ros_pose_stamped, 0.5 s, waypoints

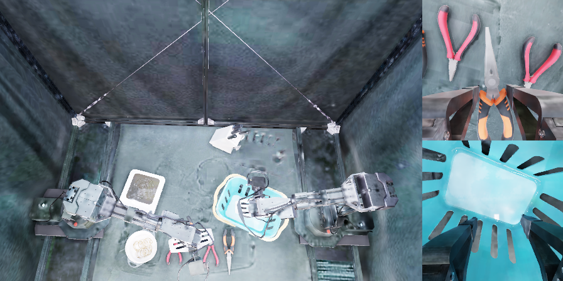R 14 -194 105, 17 -1 -99, -1 -100 1, 52. L -104 32 79, 0 0 -100, -29 96 0, 33. Camera -241 -26 1255, 43 0 -90, 3 -100 1
right_pose: {position: {x: 0.0142, y: -0.1937, z: 0.1054}, orientation: {x: 0.996, y: -0.004, z: 0.086, w: 0.005}}
right_gripper: {position: 0.0521}
left_pose: {position: {x: -0.1036, y: 0.0325, z: 0.0788}, orientation: {x: -0.146, y: 0.989, z: 0.002, w: 0.002}}
left_gripper: {position: 0.0332}

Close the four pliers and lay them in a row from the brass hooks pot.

right_pose: {position: {x: 0.0141, y: -0.1935, z: 0.1056}, orientation: {x: 0.996, y: -0.004, z: 0.086, w: 0.005}}
right_gripper: {position: 0.0524}
left_pose: {position: {x: -0.1350, y: 0.0329, z: 0.0190}, orientation: {x: 0.001, y: 1.000, z: 0.009, w: 0.002}}
left_gripper: {position: 0.0000}
